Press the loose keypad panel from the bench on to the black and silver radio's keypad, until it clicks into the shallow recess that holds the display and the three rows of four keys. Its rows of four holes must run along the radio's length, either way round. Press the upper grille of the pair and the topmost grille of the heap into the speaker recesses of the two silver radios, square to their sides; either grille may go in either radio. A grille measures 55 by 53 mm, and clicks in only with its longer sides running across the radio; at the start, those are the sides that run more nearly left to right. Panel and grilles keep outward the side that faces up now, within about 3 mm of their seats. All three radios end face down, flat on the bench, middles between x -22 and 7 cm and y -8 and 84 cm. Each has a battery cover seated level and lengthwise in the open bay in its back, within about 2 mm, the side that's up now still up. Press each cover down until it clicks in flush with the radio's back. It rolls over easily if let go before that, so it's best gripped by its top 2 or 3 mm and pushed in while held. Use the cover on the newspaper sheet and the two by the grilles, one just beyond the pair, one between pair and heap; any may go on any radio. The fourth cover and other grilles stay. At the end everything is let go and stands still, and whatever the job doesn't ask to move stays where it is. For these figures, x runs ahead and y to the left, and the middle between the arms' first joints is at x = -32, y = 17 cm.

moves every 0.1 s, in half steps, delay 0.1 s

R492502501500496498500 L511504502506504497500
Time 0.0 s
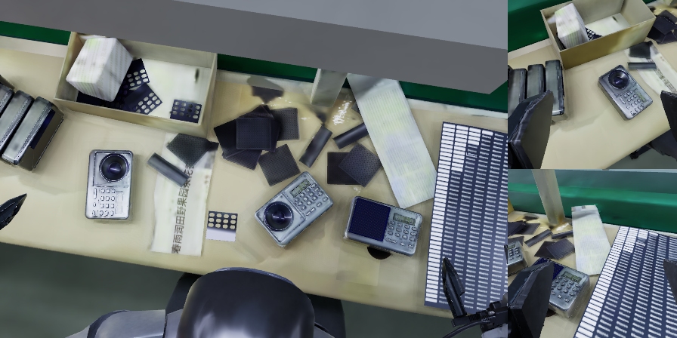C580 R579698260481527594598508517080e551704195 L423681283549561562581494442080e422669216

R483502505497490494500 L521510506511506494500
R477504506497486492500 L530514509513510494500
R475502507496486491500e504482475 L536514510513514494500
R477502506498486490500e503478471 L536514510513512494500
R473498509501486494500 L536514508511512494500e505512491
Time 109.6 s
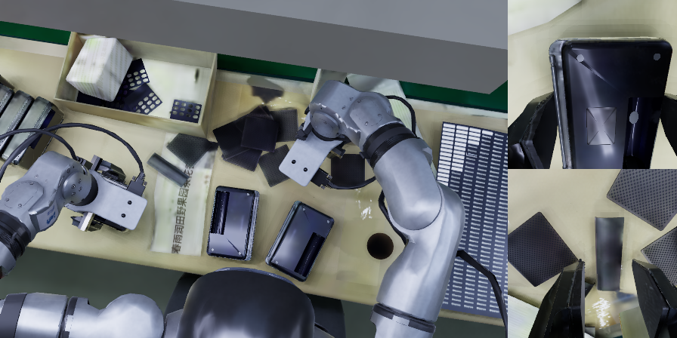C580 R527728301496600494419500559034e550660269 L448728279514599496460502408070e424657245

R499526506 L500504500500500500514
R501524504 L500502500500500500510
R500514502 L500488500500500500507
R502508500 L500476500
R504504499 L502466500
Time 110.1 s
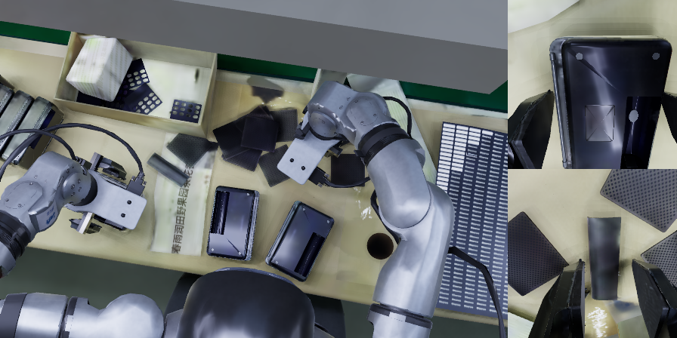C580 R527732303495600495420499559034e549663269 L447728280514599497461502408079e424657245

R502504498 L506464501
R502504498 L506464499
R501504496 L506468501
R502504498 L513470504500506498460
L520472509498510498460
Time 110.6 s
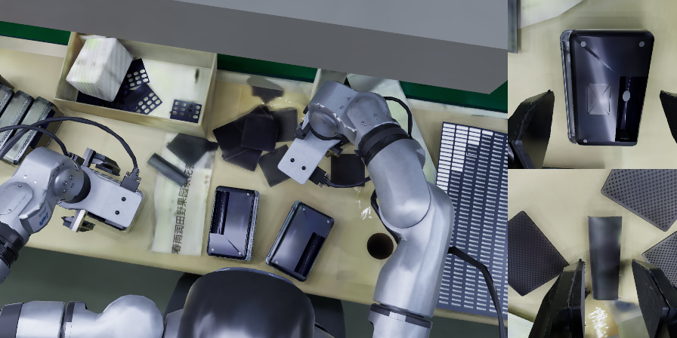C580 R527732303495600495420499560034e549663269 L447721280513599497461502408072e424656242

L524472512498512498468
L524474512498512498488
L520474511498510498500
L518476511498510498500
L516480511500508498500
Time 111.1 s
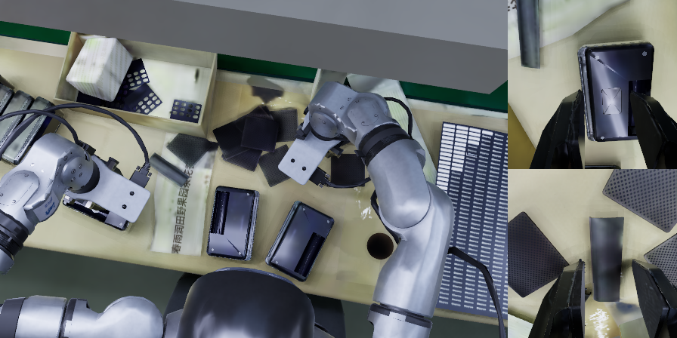C580 R527733302495600494420499560034e549663269 L452716282513599493453500412034e424656245

L516482509499508496500
L514482510499506496500
L514482510500506498500
L514482510500506498500
L514484508500506498500
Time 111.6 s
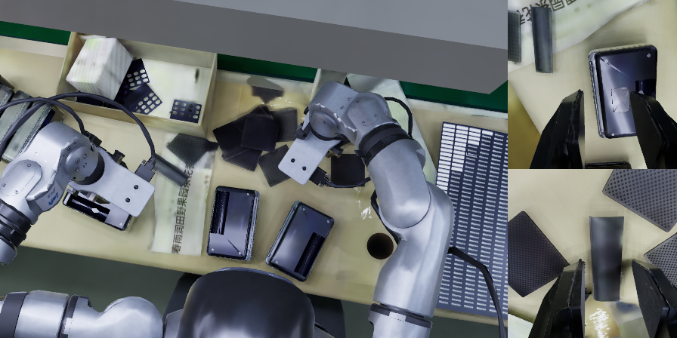C580 R527733302495600494420499560034e549663269 L454713283514599491449499414034e425657247

L512486508
L511486506500504498500
L512486508500506498500
L512486508
L510486508
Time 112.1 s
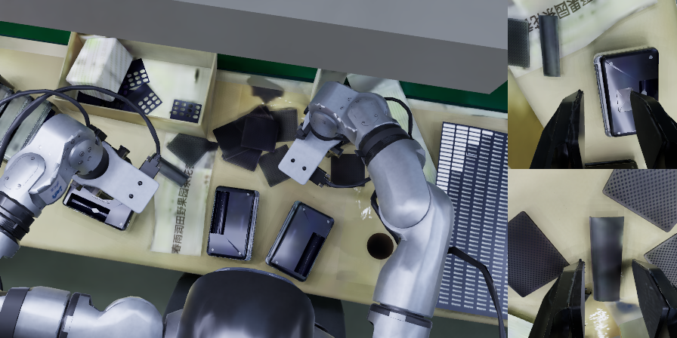C580 R527733302495600494420499560034e549663269 L456711284514599490447498415034e425657249

L509486506502504498500
L512486508502506498500
L512486508500506498500
L512486508500506498500
L511486506
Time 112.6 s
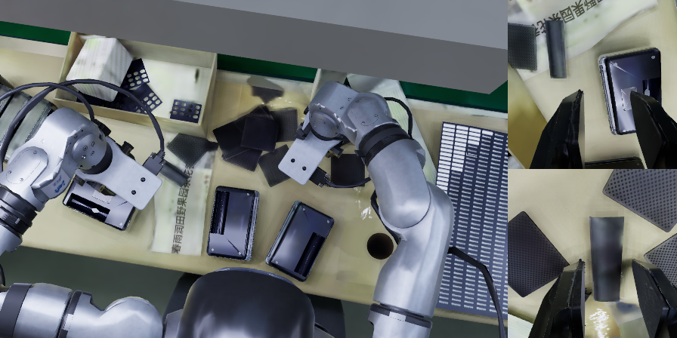C580 R527733302495600494420499560034e549663269 L457710285514598488444498417034e426657251

L509486506
L507490505
L507492503
L505494503
L505494503
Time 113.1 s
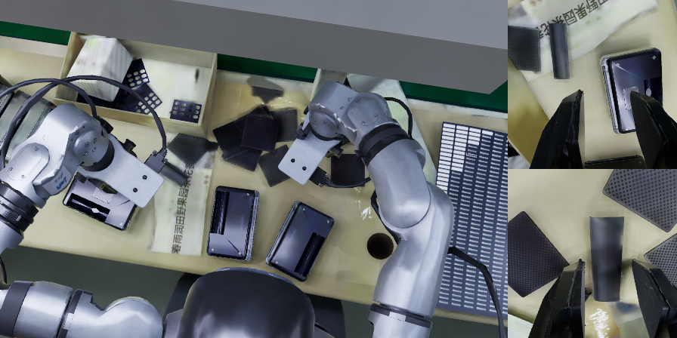C580 R527733302495600494420499560034e549663269 L458709286514598488444498417034e426656252

L505494503
L505494503
L502496502
hold
hold
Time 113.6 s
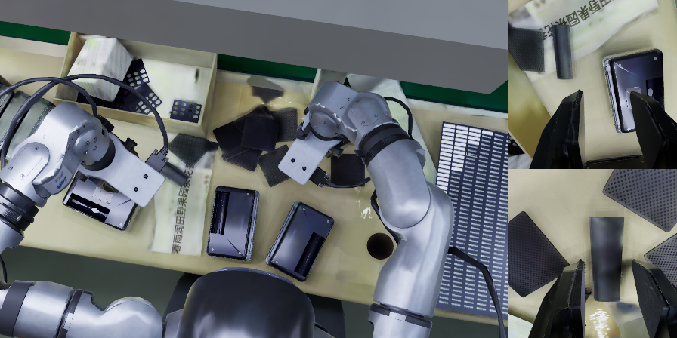C580 R527733302495600494420499560034e549663269 L458708286514598489443499418034e426657252

hold
L505508505e504502509
L518532519e511510530
L534564531498500502500e520522553
L545584539e528536566
L549584536504498499500e529542558
L535560528506496499500e521532537
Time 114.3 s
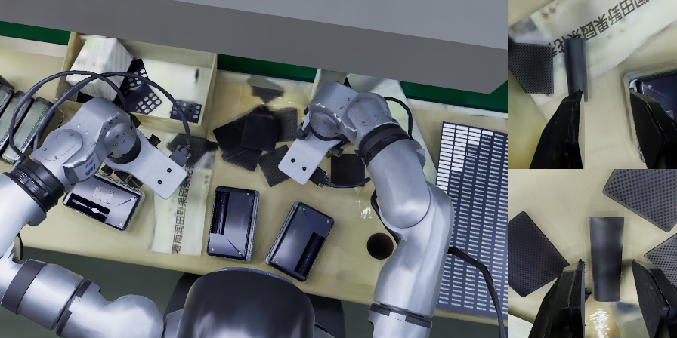C580 R527733302495600494420499560034e549663269 L466720289514598484441495419034e430660260

L514528520506496501500e511516516
L502508512506498501500
L499502506
hold
hold
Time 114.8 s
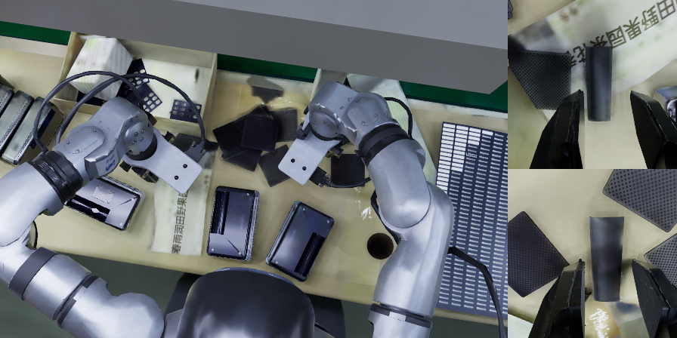C580 R527733302495600494420499560034e549663269 L469725292515598487443498418034e432664265

hold
hold
hold
hold
hold
R500500500500500500480 L502512500
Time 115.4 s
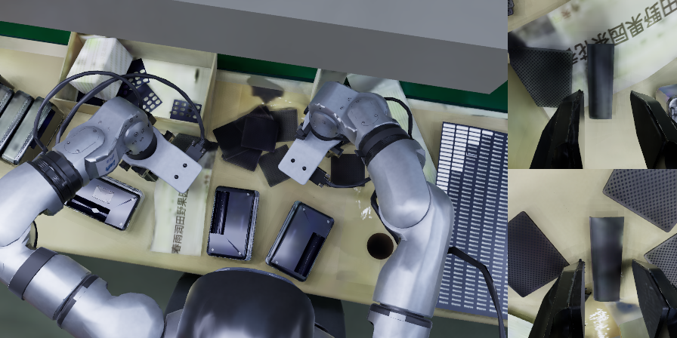C580 R527733302495600494420499560034e549663269 L469725292514598488443498418034e432664265

R500500500500500500480 L506522501500502500500
R500500500500500500488 L506520501
R501492504500498500493 L502520502
R501484508500498500493 L498520500
R502474510500500500493 L498516498
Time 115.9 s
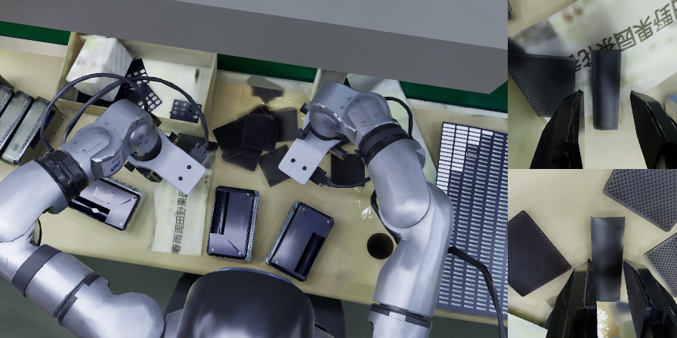C580 R528732303495600494419500559021e549663269 L470729292515598488442499418034e433666266

R497464509 L498508498
R495462509 L500504498
R497468496 L500504498
R495472483501498504490 L499504496
R495474474500496502490 L497502496
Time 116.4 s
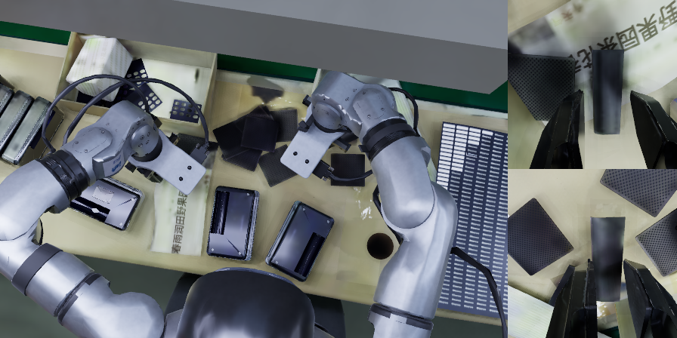C580 R528726303496600494419500559021e549660269 L470730293515598488442499418034e433666266

R491478471
R493480471
R495480472498498500490
R496482476
R494482477498496502490
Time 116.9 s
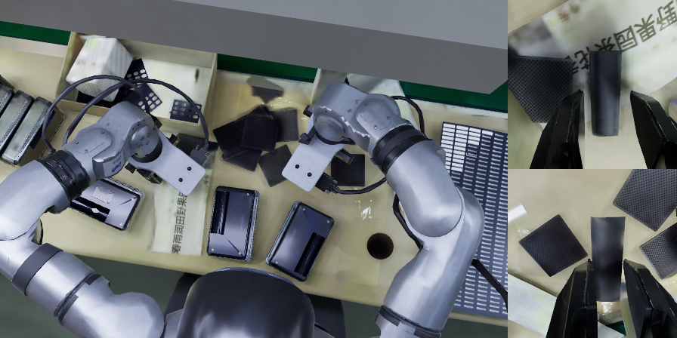C580 R528721298496600494418500557021e554653266 L470730292514598488442498419034e433666266

R493480475
R493478473500496502490
R493478471
R493478473500496502490
R493480473
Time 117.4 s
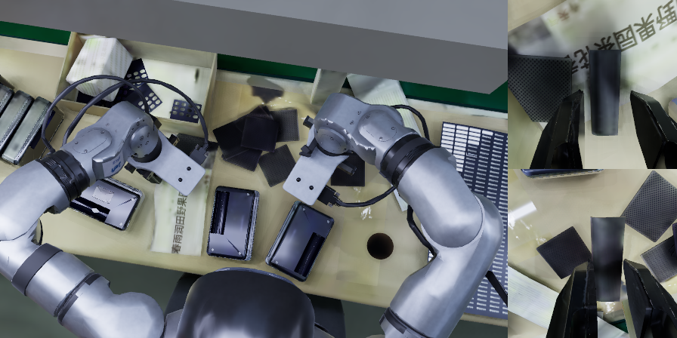C580 R527717293496600494417500555021e556648264 L470730292514598488442498419034e433666266

R494482477
R495488483
R493490485498498500490
R495488485
R495486485
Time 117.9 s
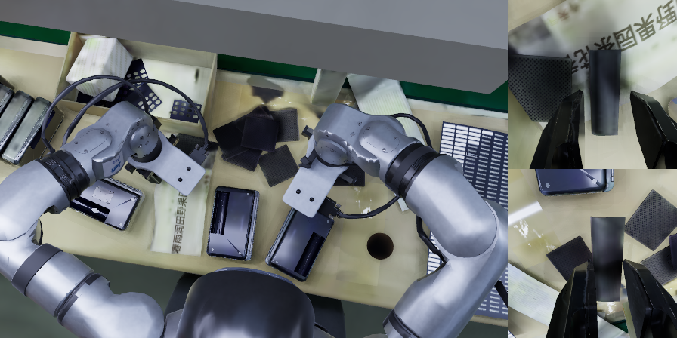C580 R527714289496600494416499554021e558644261 L470730292514598488442498419034e433666266

R497486484
R495488485500498502490
R496490487
R496490489
R496490489
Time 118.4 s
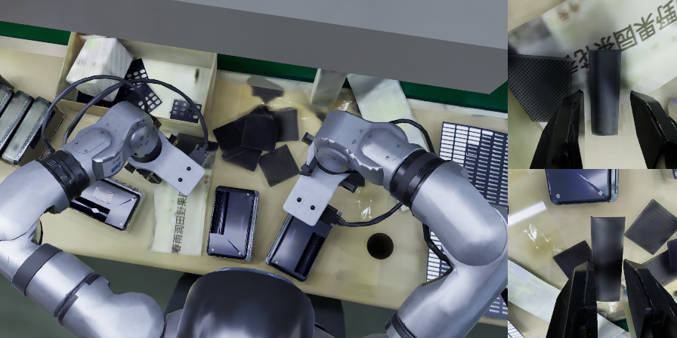C580 R527711286496600494415499553021e559642260 L470730292514598488442498419034e433666266

R496490489498498500490
R496492489
R496492491
R494490489
R496490489
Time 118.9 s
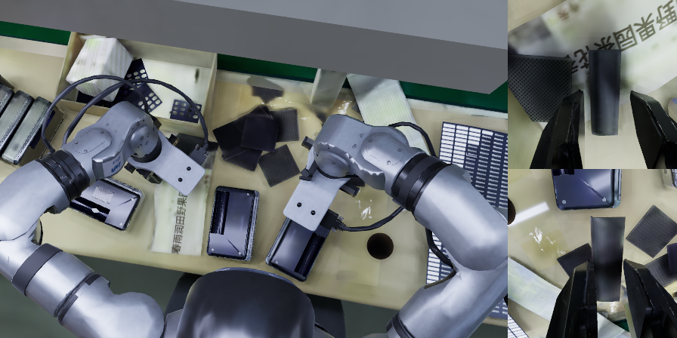C580 R527710284496600494415500552021e560641259 L470730292514598488442498419034e433666266

R496490489
R496490489500498502490
R494490489
R494492491
R495496495
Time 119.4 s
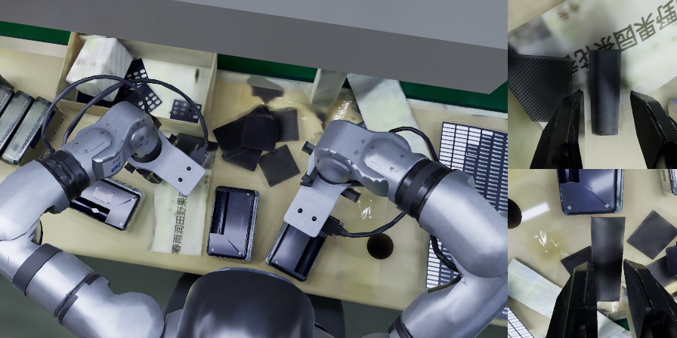C580 R526708282496600494414500552021e561639257 L470730292514598488442498419034e433666266

R496498499
R496498499
R496498499
R496498499
hold
hold
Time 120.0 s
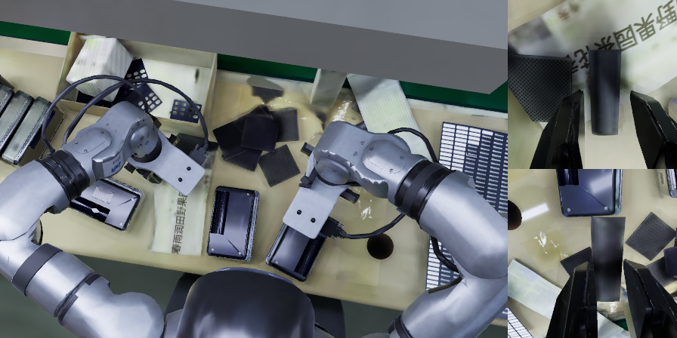C580 R526708282495600494414499552021e561639257 L470730292514598488442498419034e433666266

hold
hold
R497504494e498500500
R486516480498500502490e494496503
R475532462499500504490e487492504
R471546442497500505490e479490508
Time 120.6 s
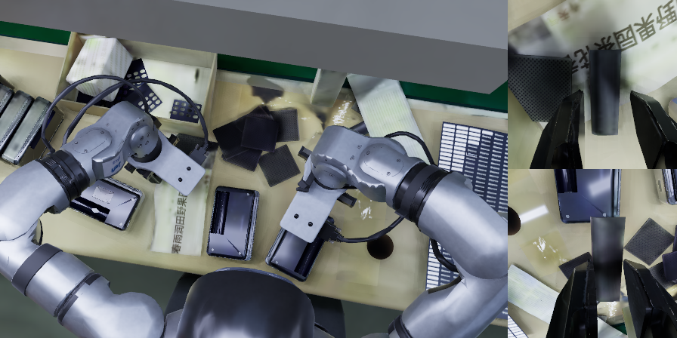C580 R524709280494600493414498551021e560639257 L470730292514598488442498419034e433666266

R479556427e473488509
R492556418e471488509
R508550419499502496490e471488507
R522542427501504494490e475490507
R528532440503502491490e478492504
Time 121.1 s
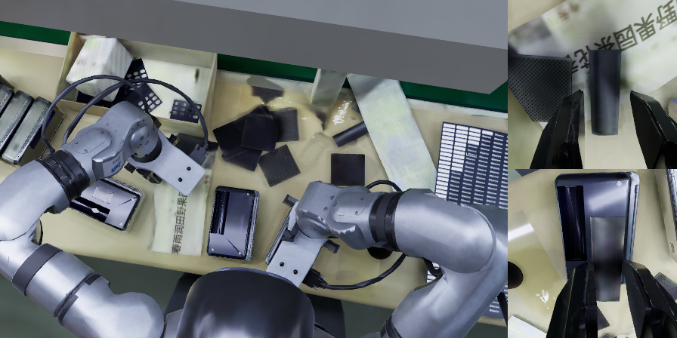C580 R520719265492599493414497551021e555636258 L470730292514598488442498419034e433666266

R525520459501502494490e486494502
R518512476e492498501
R510506490
R507504495
R507504495
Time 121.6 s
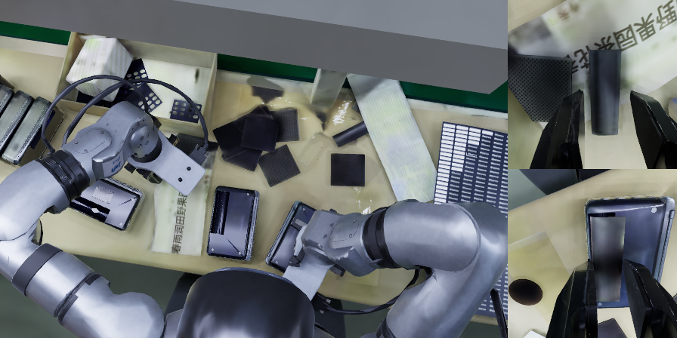C580 R523722259494600495414498552021e552635259 L470730292514598488442498419034e433666266

R507504495
R507504495
R505502495
R501502496
hold
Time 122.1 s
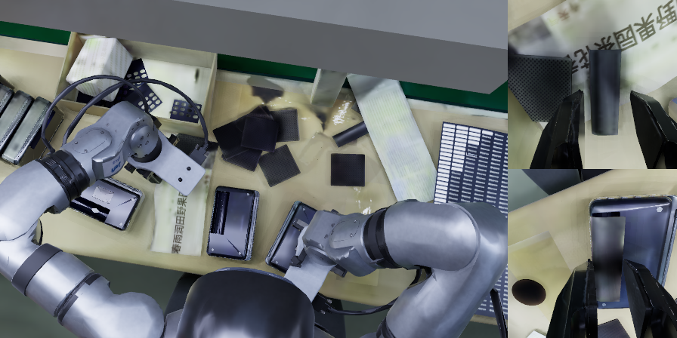C580 R524722259495600494415499552021e552635259 L470730292514598488442498419034e433666266

hold
hold
hold
R502504502501498504490 L500502500
R502508502502496510490
R502512500501494508490 L500502500500500500479
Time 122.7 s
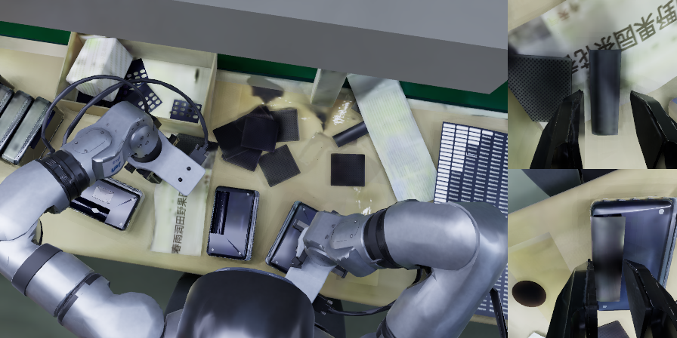C580 R524722259494600494414498552021e552635259 L470730292514598488442498419034e433666266

R502512500501496504490 L502502500500500500479
R500512500 L500492500500500500489
R500512502 L500484500500500500493
R500510502e507514507 L500474500500500500493
R500508502e511514504 L502468500500500500493
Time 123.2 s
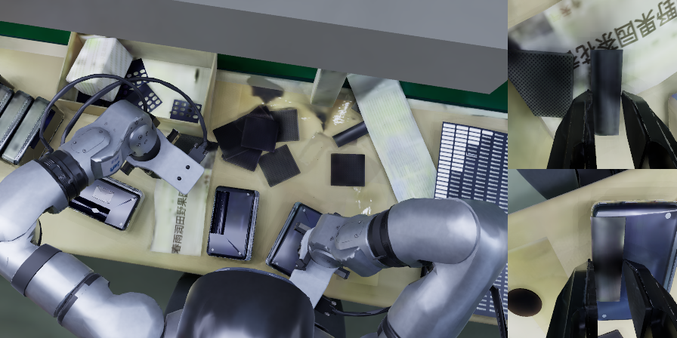C580 R524725258491599494414496550021e553637260 L469729293514598489442499418021e433666266

R501504504 L504466499
R501502504 L502466498
L497466496
L495468497
R500500502 L489474494500498500490
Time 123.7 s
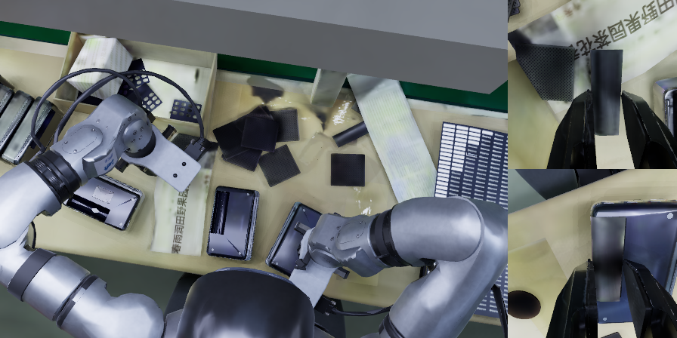C580 R524725258491599494414495550021e555639260 L468722293513598489443499418021e432663264

R500498502 L484478493500498500490
L482480491
R500498502500500500514 L480486489498498498490
R501498504502500500510 L478490488
R499498504502500500506 L478492490498498498490
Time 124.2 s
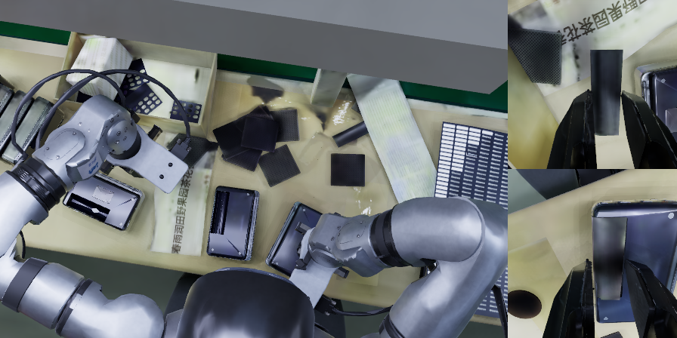C580 R524725258492599494414496550027e555639260 L464718291513599489444498417021e429661260

R499494504 L477496486
R498488500497498496500 L477498484498496498490
R499488496495500495500 L477500484
R499492494495500497479 L478502481496496499490
R500496498498502498479 L476504480
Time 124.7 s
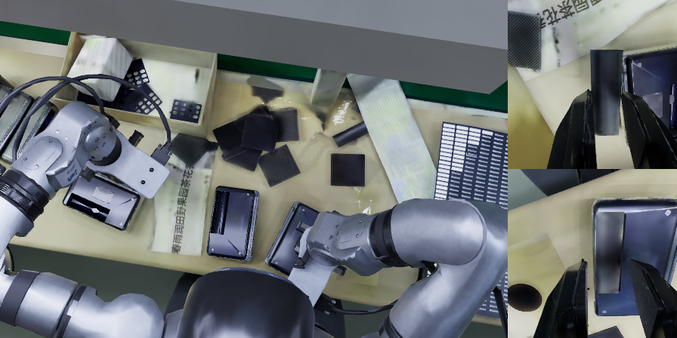C580 R524724258493600494413497549025e554638260 L458717289513598489447497415021e427659255

R500498498498500500489 L476504480496496501490
R500504498 L478504481
R500508500 L476504480498496500490
R502510500 L476504482
R502508502 L476504480498496500490
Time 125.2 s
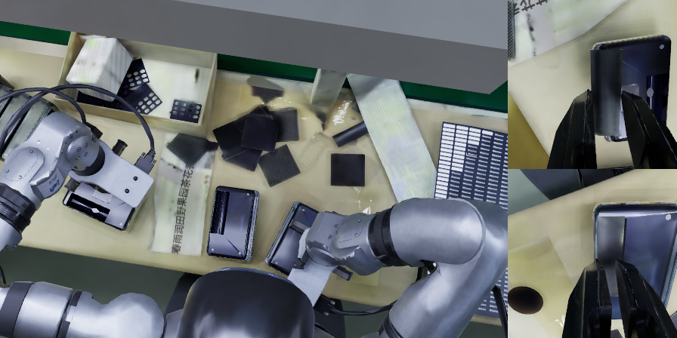C580 R524724258493599492413498549009e554638260 L452717285513598488449496414021e425658251

R502506502 L476504480498496498490
R502506502 L476504480
R502504500 L476502480498496498490
L474502480500494500490
L474502480500492500490
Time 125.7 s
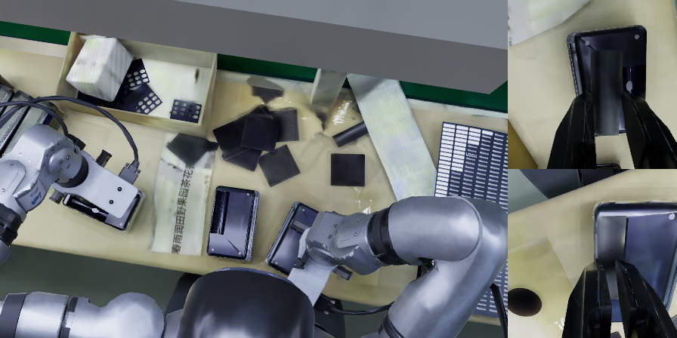C580 R524725258493599492413498549009e554639261 L447717281514598488451496413021e424657246

R502496500 L478504481
R500490500 L480504481498496498490
R502484500 L481504483500494498490
R500484498 L481502485500492498490
R499488496 L486502488
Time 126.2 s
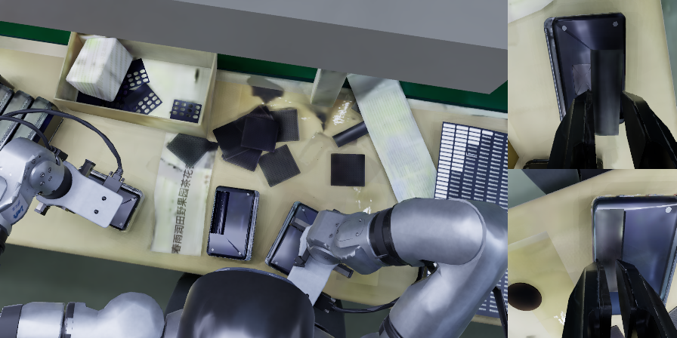C580 R524724259493600494413497550009e554637260 L442717278515598490455498411021e424655241

R499488494498500500531 L492504491
R499486494500500500531 L495508493
R499484494498500500518 L495508495
R499486494 L495508495498496500490
R497486496 L495506495
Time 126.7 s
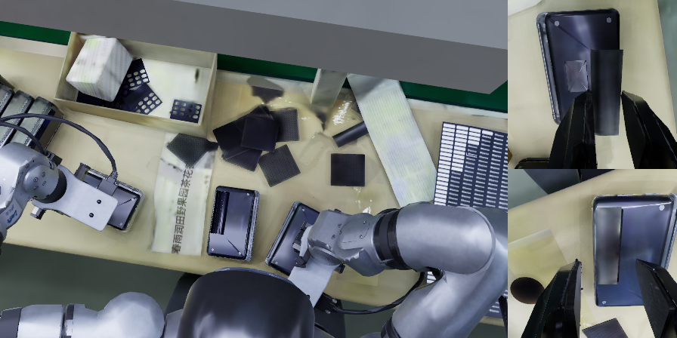C580 R524721259493600494413497550039e555635258 L441718277516598491456498410021e424655240

R498486498 L495506495
R497486496 L495508493498496500490
R499486496 L495508493
R499488496 L495506495
R497488496 L495506497500496500490
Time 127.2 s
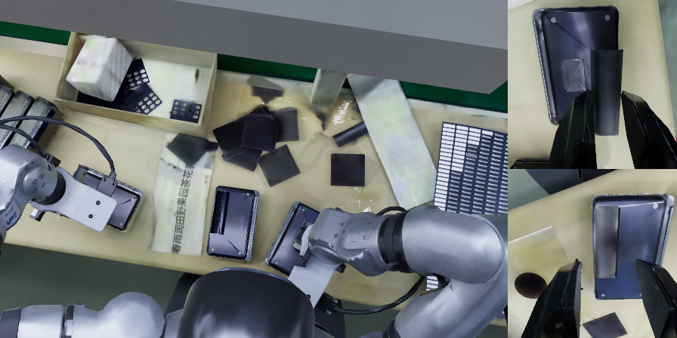C580 R524719259493600494413497550039e556634256 L441719277516598491457498410021e424655240

R497488496 L495506495
R497486496 L495506495
R499486496 L497506494
R499490496 L497504496
R499494496 L497504496
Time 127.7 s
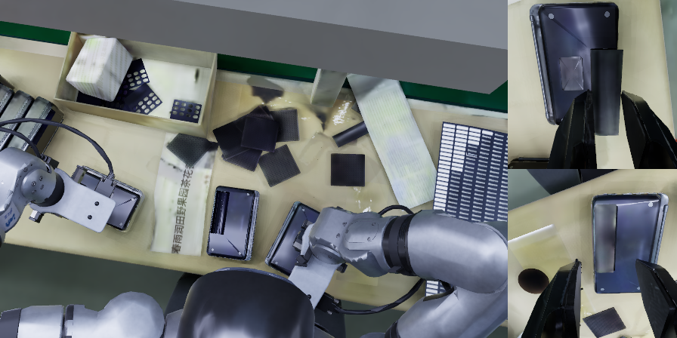C580 R524716259493600494413497550039e557632254 L440719277516598492459499409021e424654239

R497496496 L499502496
R497496496 L497502496
R498498498
hold
hold
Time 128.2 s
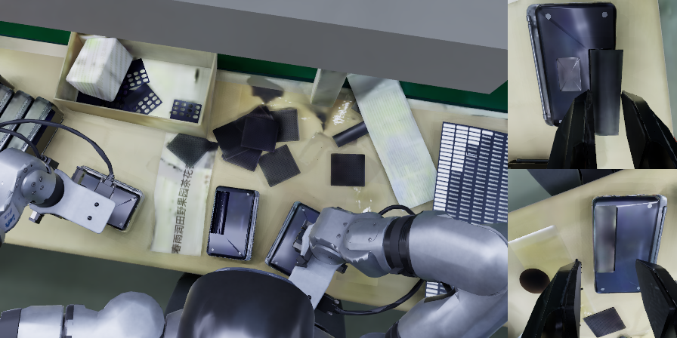C580 R524716259493600493413497550039e557632254 L440720276516598491459498409021e424654239

hold
hold
hold
R504502509502504498500 L502506500502496498490
R508506521502508498500 L504512499503496495490
R511506527502510498500 L504512499503496495490
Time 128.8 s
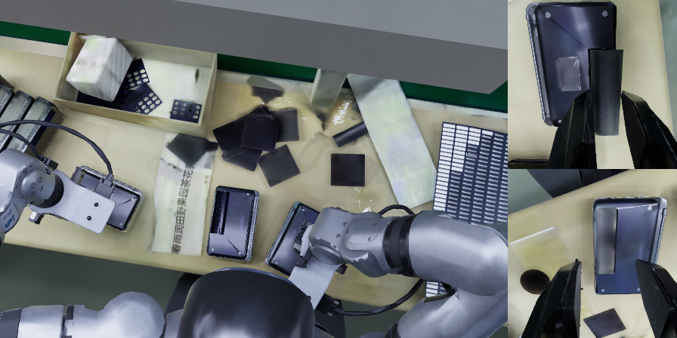C580 R524716259493600493414498550039e557632254 L440720276516598492460499408021e424654239

R513508530502512498500 L502510500
R514508532504510497500 L500510500
R514508532504510497500 L500510500
R512508532503510495494 L500510500
R512508534503510495494 L502510500
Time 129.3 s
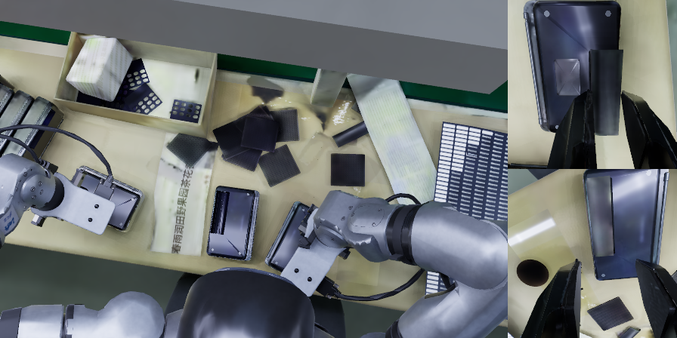C580 R526717265494600494418499557038e558634255 L440722276518598493461501408021e424655239

R512508532504510497500 L500508500
R514506532504510497500e511516504 L500508500
R514508532504510497500 L500508500
R512506534506508497500 L502508498
R511504539506508497500 L502506498
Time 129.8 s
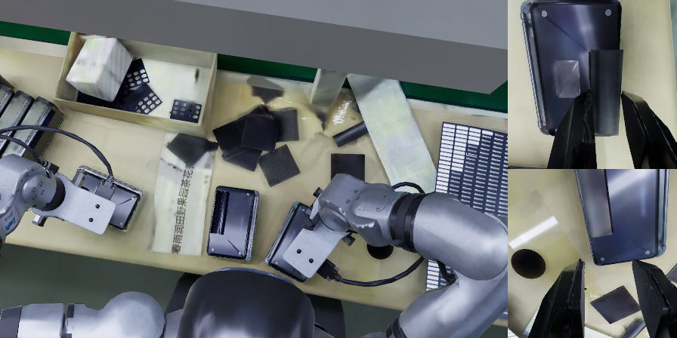C580 R529719270496600495423500563034e559637256 L440723277519598494461501408021e424655240

R511504539506508497500 L502506498
R510504535504508499500 L502504498
R510504535504508499500
R513506536504508497500 L502498498
R513506536506508497500
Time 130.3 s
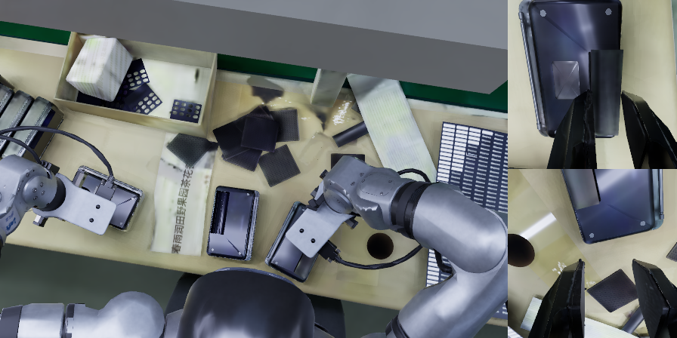C580 R531721277497600497427500568034e559639258 L440724277519598494461502408021e424655240

R510506535506508497500 L500498500498500500514
R513504536506508497500 L500498502500500500510
R510504535506508497500 L500498502500500500506
R511504537506510497500 L503494506500500500500
R511504537506510497500 L503488508498500500500
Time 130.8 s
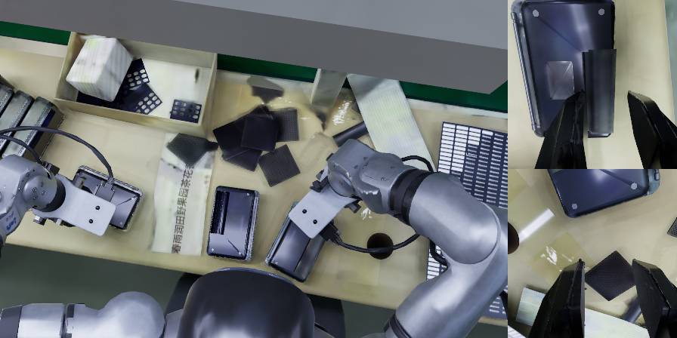C580 R534723283500600499431501573034e558641260 L440724276517598492461499408030e424655240

R510504535504510499500 L503486508496500501500
R510502535504510499500 L503488508498500500479
R511502537506510499500 L501492508500500500479
R509502537506510497500 L501494506502500500489
R509502537506512497500 L501498508
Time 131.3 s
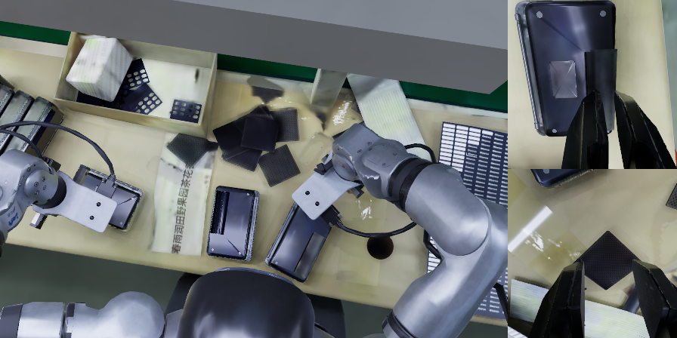C580 R536724289502600500436501577034e558644262 L440723276516598489461496408009e424655241

R509502539506512497500 L501504506
R509500537506510499500 L501506506
R509500537506510499500 L500506502
R511500539506512499500 L498506500
R508500533506510497500 L498504500
